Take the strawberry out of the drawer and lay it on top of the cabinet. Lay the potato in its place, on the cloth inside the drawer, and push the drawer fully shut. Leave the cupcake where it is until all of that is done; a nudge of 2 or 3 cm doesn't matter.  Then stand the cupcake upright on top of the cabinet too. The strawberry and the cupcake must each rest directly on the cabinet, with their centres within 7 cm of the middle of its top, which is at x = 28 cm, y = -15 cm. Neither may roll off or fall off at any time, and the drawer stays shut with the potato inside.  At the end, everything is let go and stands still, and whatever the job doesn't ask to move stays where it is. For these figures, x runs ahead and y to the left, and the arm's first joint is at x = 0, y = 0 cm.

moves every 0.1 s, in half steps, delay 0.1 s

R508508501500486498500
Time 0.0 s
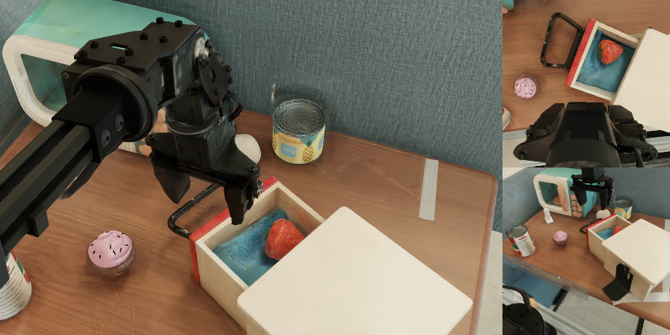C551 R491608329507600499410507543048

R520512500502474496500
R522512501503468494500
R524510501501466494500
R524512501500466496500
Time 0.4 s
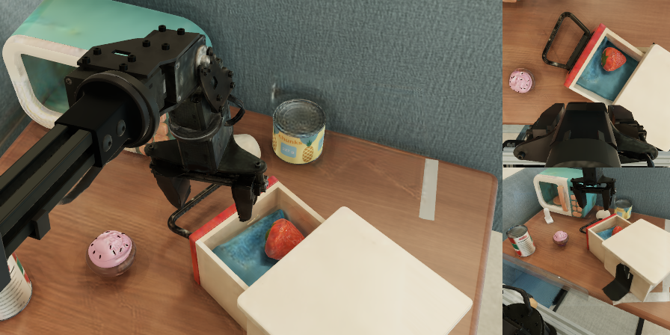C551 R493610330509600502402508520048

R526512501503468494500
R524512501503468494500
R524510501501466494500
R524512501501466494500
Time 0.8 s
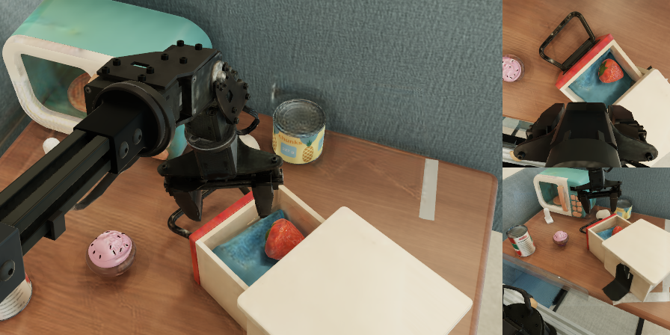C551 R496612331511599504401511494048

R524512501500466496500
R526512501500466496500
R524512501502468496500
R524510501503468494500
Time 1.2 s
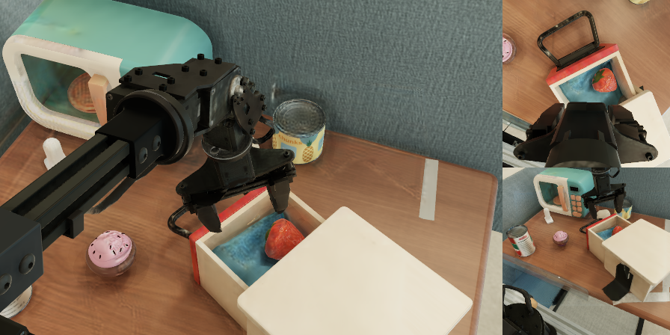C551 R499616332512599507407514466048

R524510501503468494500
R522512503502468496500
R520512500500466496500
R520512500501466494500
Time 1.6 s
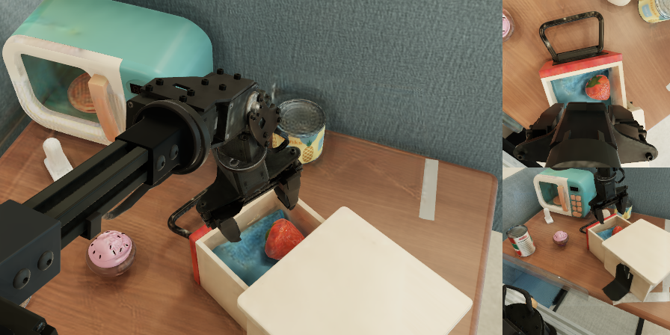C551 R502618333512599509420516442048

R520514500503468494500
R518516500502484498500
R514516498
R512514497
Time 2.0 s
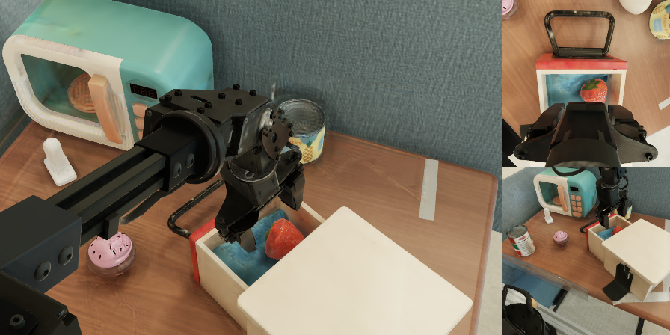C551 R504622334512599511429516432048

R512512497
R512512497
R512510499
R510510499
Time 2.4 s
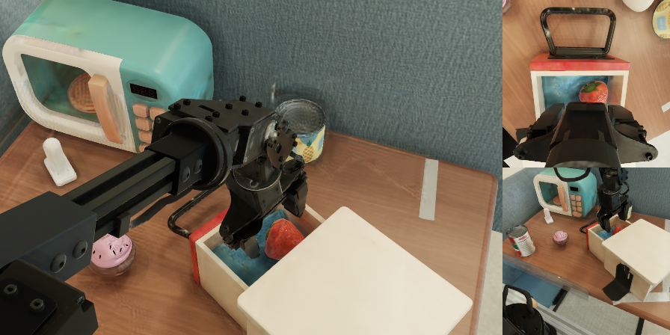C551 R505625334512599511429516432048

R510504497
R510498497
R508496499
R508496499
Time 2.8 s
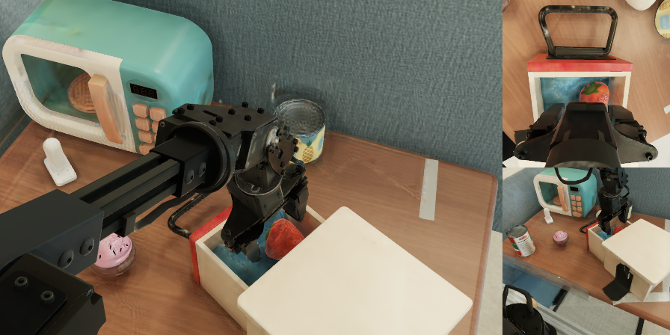C551 R505626334512599511429516431048

R508496497
R508496497
R506496499
R504496500
hold
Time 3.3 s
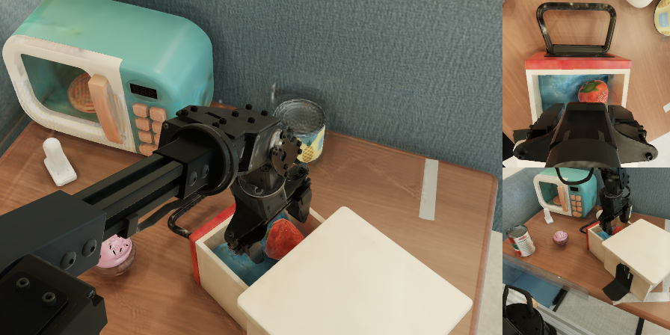C551 R506626334512599511429517432048

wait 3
R499514506
R497528510
R495524505
R496524502
R500522502
